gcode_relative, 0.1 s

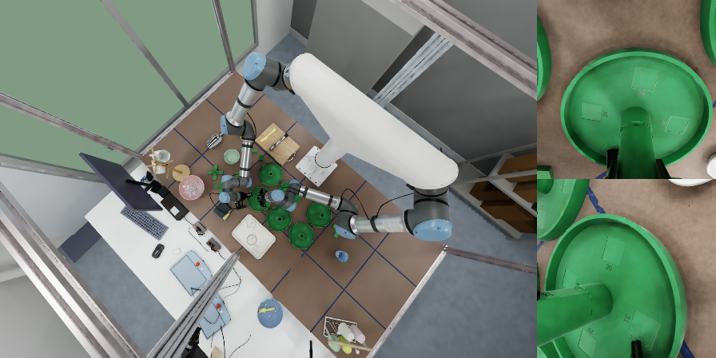R 561 -237 20, -44 31 -84, 68 -49 -54, 0. L 534 -166 91, 31 -33 -89, 71 71 -2, 41. Camera 554 -51 1503, -13 -12 -98, -67 74 0

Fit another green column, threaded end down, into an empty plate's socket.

T1 G91 G1 X1.4 Y-0.1 Z1.9 A0.3 B-0.2 C-0.1 S0.0
T2 G91 G1 X-1.5 Y2.0 Z9.9 A-0.3 B0.1 C0.4 S59.8
